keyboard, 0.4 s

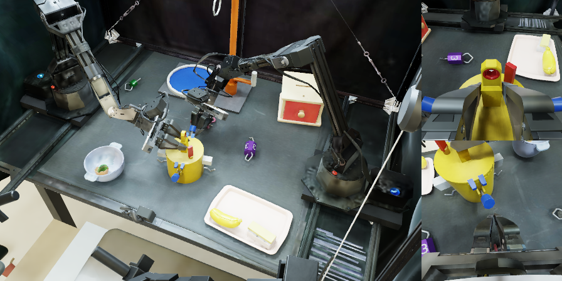R -51 908 871, -44 71 -55, -79 0 62, 0. L -77 825 750, 90 40 -19, -22 1 -98, 24. Camera 948, 0 74 68, 100 0 0

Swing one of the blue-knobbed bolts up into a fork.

R> a2 r20 s9 L> d2 r1 x24
